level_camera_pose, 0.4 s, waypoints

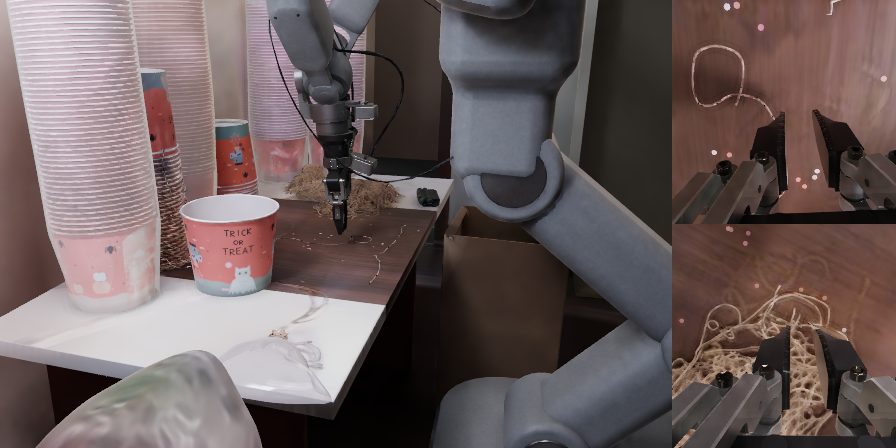R 9 336 1433, 6 95 -30, -98 0 -19, 18. L 11 384 1201, 6 100 -2, -22 -1 -98, 17. Camera 428, 0 30 95, 100 0 0
R502584608506595470402500481018 L503596550506600498478499402017

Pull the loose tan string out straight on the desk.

R502584608506595469402499481018 L502600563500600500451500413018
